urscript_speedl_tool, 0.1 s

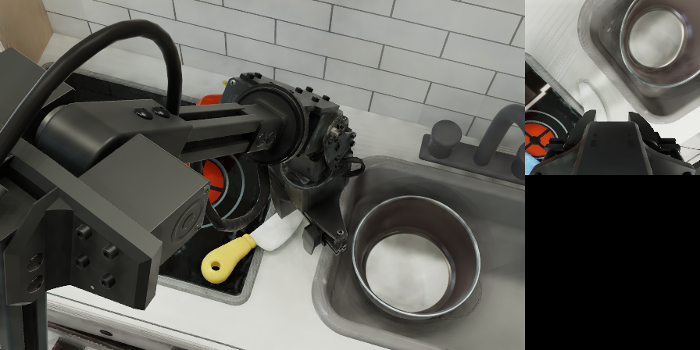R 36 605 262, 3 100 -4, 57 -5 -82, 35. Camera 648, 0 89 45, 100 0 0

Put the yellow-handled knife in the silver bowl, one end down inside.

speedl(in_tool([-0.195, -0.071, 0.012, 0.22, -0.03, -0.34]), a=5)
rq_move(89)
